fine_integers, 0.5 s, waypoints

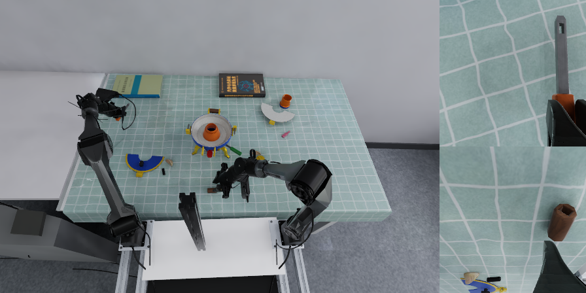R 172 -11 55, -1 50 -87, -100 -3 0, 30. L 549 471 59, 43 -14 -89, -28 -96 1, 15. Camera -194 -8 968, 52 -2 -85, -1 -100 2
17204,-1132,5506,-19589,19029,5209,3016,54949,47068,5862,29504,-4238,7087,1517

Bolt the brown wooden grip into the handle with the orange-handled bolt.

17188,-1140,5479,-19598,19031,5217,3086,55069,47484,6474,29560,-4134,7293,0
